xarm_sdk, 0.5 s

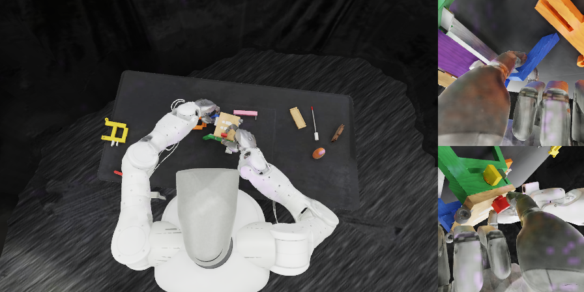R 452 -42 128, 34 64 -69, -89 45 -2, 28, tips -45 -77 198, -43 -112 198, -24 -78 98, -3 -82 92, 18 -87 80. L 576 6 41, -6 -33 -94, 97 -23 2, 10, tips -40 84 192, -41 101 193, -25 75 101, -5 78 96, 15 80 86. Camera 42 -27 1288, 30 1 -96, 2 -100 -1
right.set_servo_cartesian([451.8, -41.7, 128.4, -178.5, 46.6, -115.6])
right.set_gripper_position(250)
right.move_thumb(-45.3, -76.9, 198.3)
right.move_index(-42.7, -111.7, 198.2)
right.move_middle(-23.6, -78.0, 98.2)
right.move_ring(-2.6, -81.6, 91.9)
right.move_little(17.5, -86.7, 80.2)
left.set_servo_cartesian([576.2, 6.1, 41.0, 178.9, 19.7, 76.0])
left.set_gripper_position(87)
left.move_thumb(-40.1, 83.7, 192.2)
left.move_index(-41.3, 100.8, 192.8)
left.move_middle(-25.4, 74.9, 100.6)
left.move_ring(-5.2, 77.6, 96.0)
left.move_little(15.2, 80.4, 85.8)

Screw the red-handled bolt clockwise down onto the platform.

right.set_servo_cartesian([449.9, -45.3, 127.8, -178.4, 46.7, -115.7])
right.set_gripper_position(281)
right.move_ring(-2.7, -81.7, 91.8)
left.set_gripper_position(0)
left.move_thumb(-40.3, 83.3, 192.4)
left.move_little(15.2, 80.5, 85.7)
